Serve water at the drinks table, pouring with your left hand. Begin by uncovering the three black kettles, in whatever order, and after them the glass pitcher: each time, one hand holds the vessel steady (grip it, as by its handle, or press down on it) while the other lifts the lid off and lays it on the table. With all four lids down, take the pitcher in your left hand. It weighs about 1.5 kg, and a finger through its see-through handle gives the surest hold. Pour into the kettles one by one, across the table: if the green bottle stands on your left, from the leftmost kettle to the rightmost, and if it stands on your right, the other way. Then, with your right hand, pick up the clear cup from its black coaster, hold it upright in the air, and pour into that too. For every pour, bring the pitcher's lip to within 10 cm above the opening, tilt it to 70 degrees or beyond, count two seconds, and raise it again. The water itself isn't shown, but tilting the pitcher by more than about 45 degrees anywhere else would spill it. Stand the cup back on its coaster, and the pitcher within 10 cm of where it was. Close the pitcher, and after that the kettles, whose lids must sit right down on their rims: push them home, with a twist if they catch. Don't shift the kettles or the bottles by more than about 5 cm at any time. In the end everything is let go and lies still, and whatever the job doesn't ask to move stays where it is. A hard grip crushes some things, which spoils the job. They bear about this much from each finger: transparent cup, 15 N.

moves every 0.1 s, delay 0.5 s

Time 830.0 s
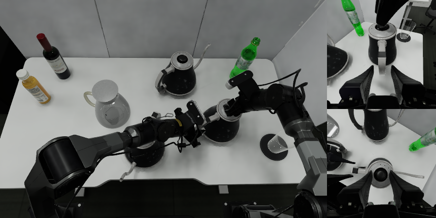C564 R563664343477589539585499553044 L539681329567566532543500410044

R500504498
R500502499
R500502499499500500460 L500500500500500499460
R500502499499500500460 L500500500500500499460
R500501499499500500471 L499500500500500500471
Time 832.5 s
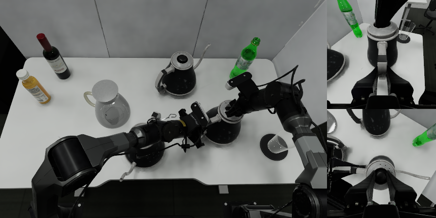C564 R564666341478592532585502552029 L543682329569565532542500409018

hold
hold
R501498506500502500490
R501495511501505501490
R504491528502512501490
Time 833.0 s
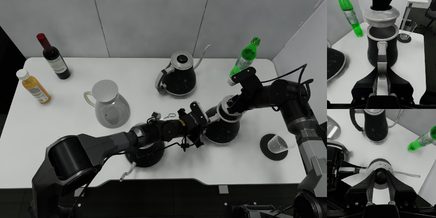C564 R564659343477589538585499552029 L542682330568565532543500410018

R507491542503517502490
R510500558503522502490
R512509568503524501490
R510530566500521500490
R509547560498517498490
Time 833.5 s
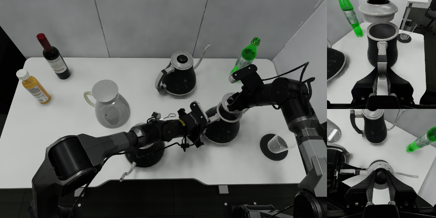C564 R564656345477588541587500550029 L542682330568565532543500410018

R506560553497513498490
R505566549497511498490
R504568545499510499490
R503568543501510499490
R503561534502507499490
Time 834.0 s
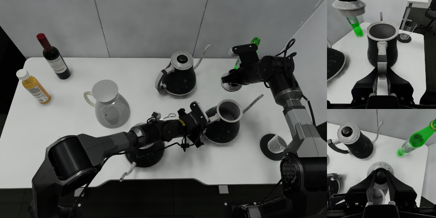C564 R566660368487587547597501524029 L542682330568565532543500410018

R502555526502505499490
R502542516503503499490
R502532510503501499490
R502524505
R502522501
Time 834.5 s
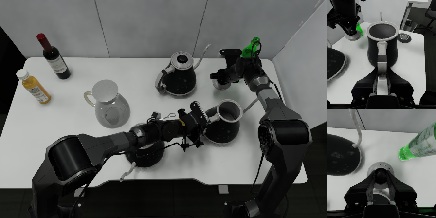C564 R568688385495590543600501508029 L542682330568565532543500410018

R502517499
R502512499
R503508499
R503507499
R503507499499500498515 L500500500500500500526
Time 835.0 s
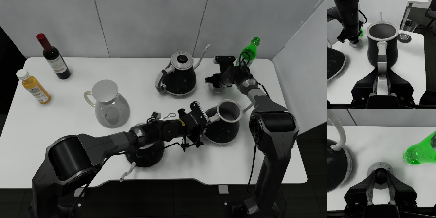C564 R568702391497589546600501505029 L542682330568565532543500410018

R502507499500500498515 L500500500500500500526
R502506499500500499512 L501500499500501500520
R501504499 L502499497
R500504498 L503499496
R500503498 L502499497
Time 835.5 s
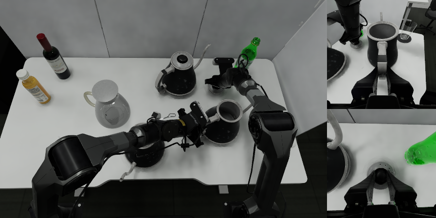C564 R568704391497589546600501505029 L542682330568565532543500410020

R500502498 L502499497
L502500497
L502499498
L501499498
hold
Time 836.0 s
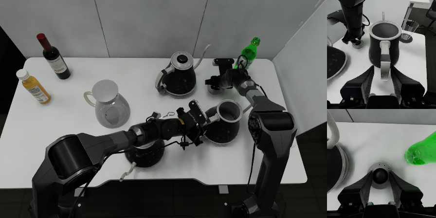C564 R568705391498589546600500505042 L541683331568566533544499410042

hold
hold
hold
R500493500 L495496498
R500487500 L491492495
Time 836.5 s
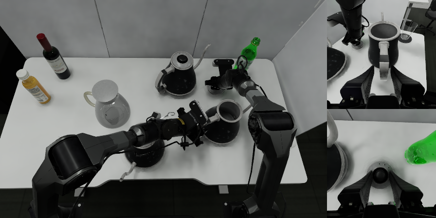C564 R568706390498589546600500505042 L542682330568565532543499410042

R496469501500500501500 L479483493
R492452503501501502500 L471476492500500501500
R481433508504501506500 L459473511501499502500
R472424511506501509500 L450473531501498503500
R465422511508499511500 L443478551499493502500
R462422509508498511500 L442482559497490500500
R455429506509494511500 L443485562496488497500
R448434503509491510500 L443485562496487496500
R438448500509482506500 L441489560499490498500
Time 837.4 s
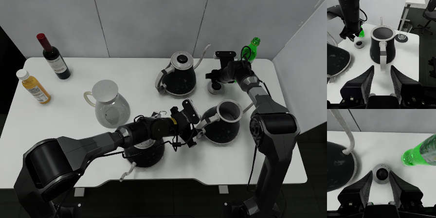C564 R566695391497589546600501505042 L535675327569566531542499409042

R431460498509475501500 L440495559503494500500
R438478497509471494500 L451506552504497502500
R448494496509471489500 L462513546504498502500
R466502496507477489500 L483515531
R478502498505484491500 L499514519
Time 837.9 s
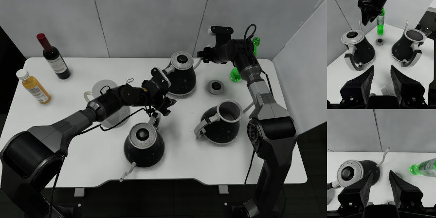C564 R550667396483581556598514510042 L512668351564567537554495416042

R489498500503491495500 L503509509
R495496500502496498500 L502504504
R499496499 L501500502
R499496500 L501499502
R499496500 L500500502
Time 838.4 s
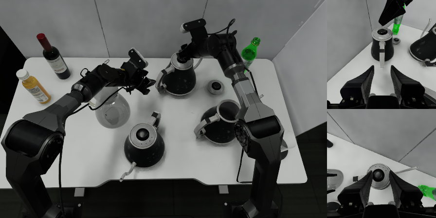C564 R527658396467576556589504545042 L493670372561566545559500419042

R499496499
R499496499
R500497499
R500497500
R500497500
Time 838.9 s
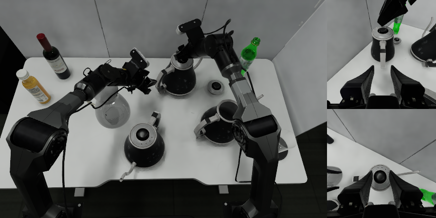C564 R524659396466576556586500551042 L494672373561566544559499419042

hold
hold
hold
hold
L502503502
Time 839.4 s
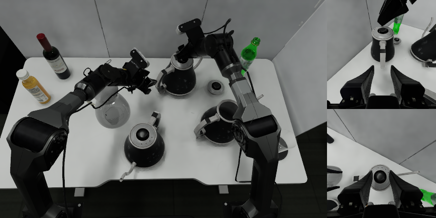C564 R524658396466576556585500552042 L494672374561566544559499419042

L505505503
R499504499 L513512506
R499509498 L520517508
R499518498 L523520511
R499524499 L523520512
R499522501 L518515510
R498517501 L513509508
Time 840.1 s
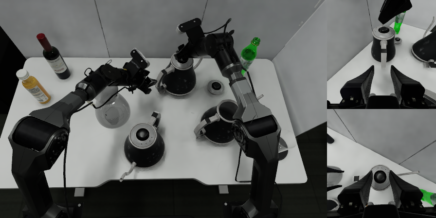C564 R524658396466576556585500552042 L495673375561566544559499420042

R499509501 L507503504
R499504501 L504500502
L502499500
L502499499
L502499499
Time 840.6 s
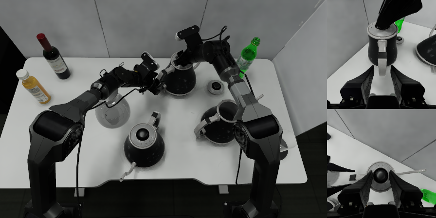C564 R524665395467576555585499552042 L503682379561566544559500419042

L502499499
R500500500500500501460 L501499499500501500460
R500500500500500501460 L500499500500501501460
R500500499500500500471 L500500500500501501472
R500500500500500500471 L500500499500501500483
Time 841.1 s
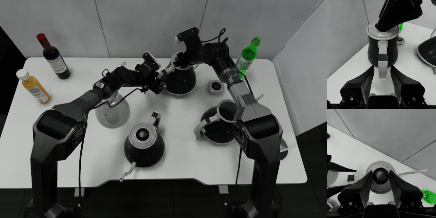C564 R524667395467576556585499552042 L504682380561566544559499419042

R500500500500500500471 L500500499500501500483
L500500499500501500483
R500497500
R500495499
R500489499
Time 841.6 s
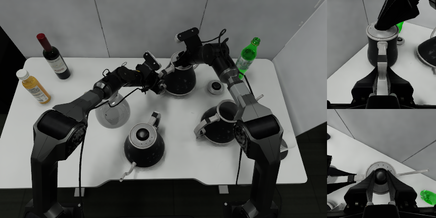C564 R524667396466576556585499552029 L504682380561566544559500419018

R500483500
R499476500
R499469500
R499468500
R498466500504499501490
R498466501505499501490 L498500502
R498467501506499502490 L498500502
R498467501507499502490 L498500502
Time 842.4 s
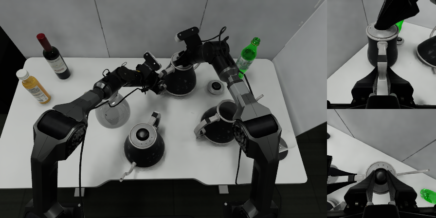C564 R524667395467577554586501552029 L504682380561566544559500419018

R497467501507499502490 L499500502
R497467502507499502490 L499500501
R498467502507499502490
R498469501507499502490 L499501501
R497474501507499502490 L499503501
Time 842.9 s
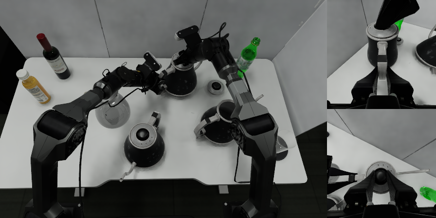C564 R524667395468580550586502552029 L505682379562566543558499419018

R497478501506499501490 L499505500
R496483501505499501490 L498508499
R496487501504499501490 L498510499
R498497502 L499506499
R503532502493502498490 L500498500
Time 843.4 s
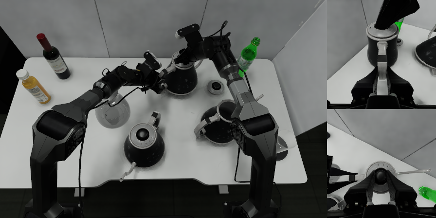C564 R525664395468580551586501551029 L505680379562565544558499419018

R506549502488502496490 L500498500
R506543501490502497490 L500498500
R505528500493502498490
R505511500496502499490
R503501500
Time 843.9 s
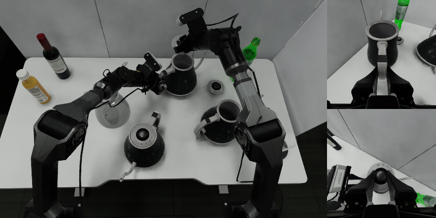C564 R522645395463569562584497554029 L505682379561566543558500418018

R502497500
R501495501
R500495501
R500496501
R500498500
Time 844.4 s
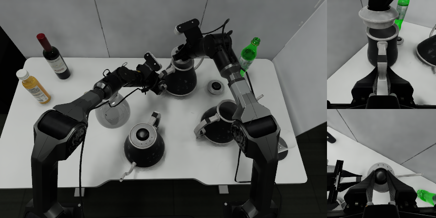C564 R522658395466576555585500553029 L505682379561566543558500418018

hold
hold
hold
R506498499500499500490
R512496499500498501490
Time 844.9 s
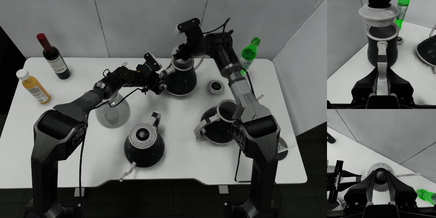C564 R523657395466576555585500553029 L505682379561566543558500418018

R529493497500497501490
R542490494500495501490
R557497491500493500490
R566504489499492499490
R569518486498492498490
R567527484497493497490
R564533481496495497490
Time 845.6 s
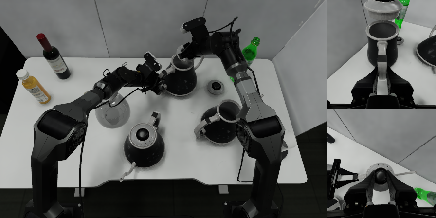C564 R527656396465576556585500553029 L505682379561566543558500418018

R563536481495498498490
R562537481495503498490
R562538482494507499490
R563538487496513499490
R564537492497518499490
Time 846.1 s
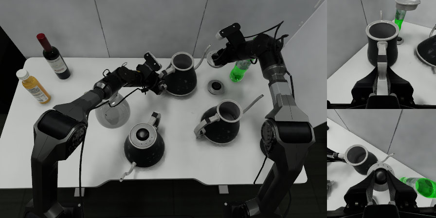C564 R556659392463577552581500558029 L505682379561566543558500418018

R564537502501523499490
R563537510505527500490
R559540517508529501490
R555541521510530502490
R540541517508524502490
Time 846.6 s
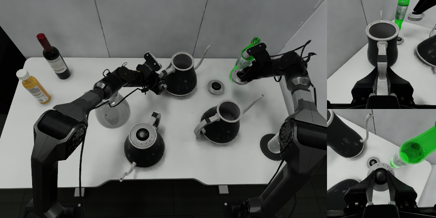C564 R587676384470583547586502550029 L505682379561566543558500418018

R527540512506518502490
R513536506503509502490
R504532502501504501490
R499525500
R500521499
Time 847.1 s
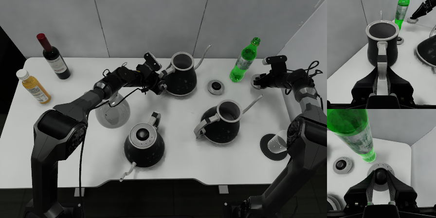C564 R612690388492579561599498516029 L505682379561566544558500418018

R499514499
R499510498
R499507497
R499506497
R499507497499500501515 L500500500500500500526
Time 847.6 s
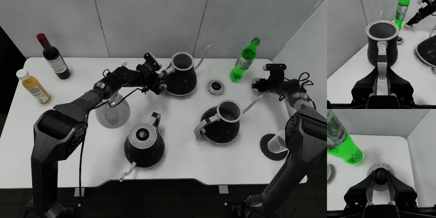C564 R617702391498576565600499504029 L504682379561566544558500419018

R499506497499500500515 L500500500500500500526
R499505498500500500512 L500500500500500500520
R499505498 L502500499
R499503499 L502500499
R499502499
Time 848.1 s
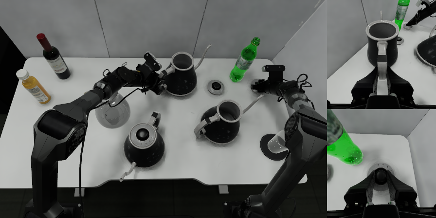C564 R617704391498576565600499504029 L504682379561566544558500419018

hold
hold
hold
hold
hold
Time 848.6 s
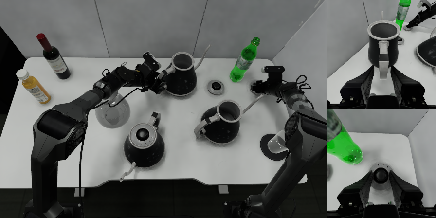C564 R617705391498576566600499504043 L504682380561566544559499419042

R500494500 L497496497
R500487500 L493492494
R492469499499498500500 L485483486
R484451499500495499500 L479476480500501502500
R465440497500489498500 L481470466498501504500
R446437496500485498500 L487468453495501507500
R431445491500484500500 L493471441490498508500
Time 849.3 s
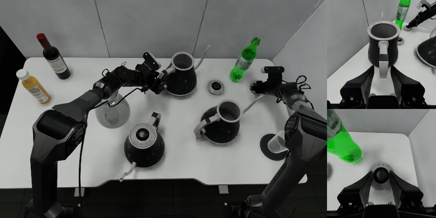C564 R617705390498576565600499504043 L504681379561566544559499419042

R425454485499485503500 L498476434487496508500
R422466477498486506500 L498482431485492508500
R421475472497486508500 L496484431485490508500
R421480468497486508500 L491487429487489508500
R421481466497485509500 L488489428488489509500
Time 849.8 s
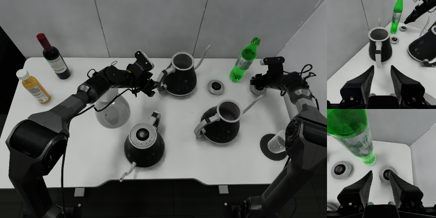C564 R609690389493577564599498513043 L497670370560568543559500419042

R422484462499482507500 L485496433491493511500
R424486459500479505500 L482501440494496513500
R427490455503473500500 L484505457498500512500
R430492452505469497500 L487507472500502510500
R433496448506467496500 L492506487501502506500
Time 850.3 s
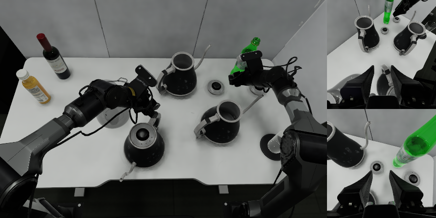C564 R578676381476576560594504533043 L497659341548581534565493425042

R435499446507467497500 L496504495501501503500
R436502443506468499500 L499503499
R437505442505470501500 L500502500
R441510452504475503500 L500502499
R445514462503480504500 L501502499
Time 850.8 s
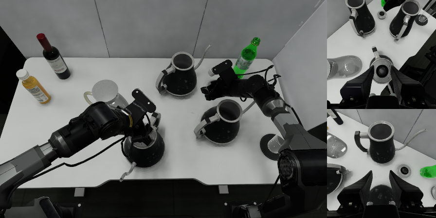C564 R544672363454575548576506564043 L491658318534589529569497428042

R461514482503489503500
R474515495501495501500
R486510500
R493504501
R496499500
